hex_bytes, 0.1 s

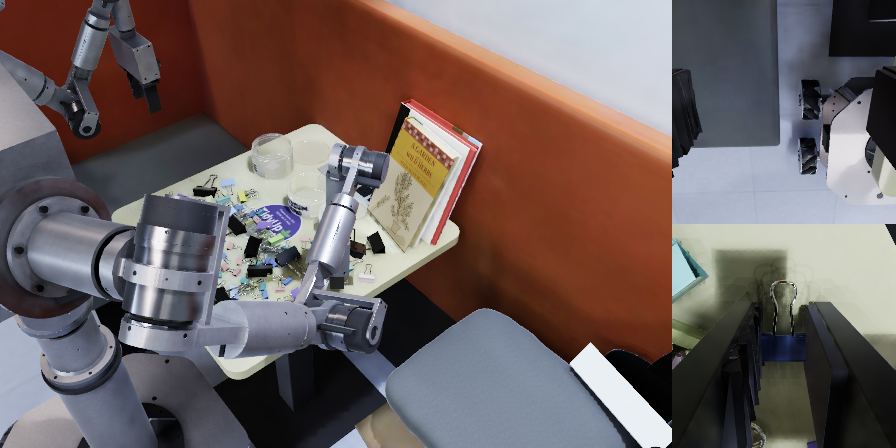R -3 918 810, -1 100 -2, 0 -2 -100, 18. L -456 783 1259, 3 100 0, 63 -2 -77, 72. Camera 939, 0 69 72, 100 1 0

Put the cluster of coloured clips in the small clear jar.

7E6812729800800800DA6800800800800800800003
